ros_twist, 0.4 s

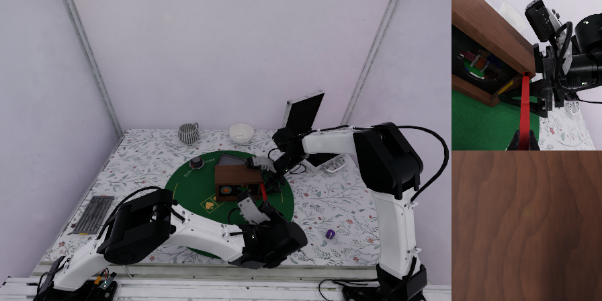R 362 -115 43, -5 61 -79, 100 8 0, 86. L 236 -117 95, 98 -11 -19, 5 -71 71, 7. Camera -167 -1 655, 76 2 -65, 2 -100 0

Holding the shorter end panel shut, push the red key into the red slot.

right_twist: {linear: {x: 0.000, y: 0.000, z: 0.000}, angular: {x: 0.00, y: 0.00, z: 0.00}}
right_gripper: {position: 0.075}
left_twist: {linear: {x: 0.010, y: 0.000, z: -0.002}, angular: {x: 0.01, y: 0.00, z: 0.00}}
left_gripper: {position: 0.000}
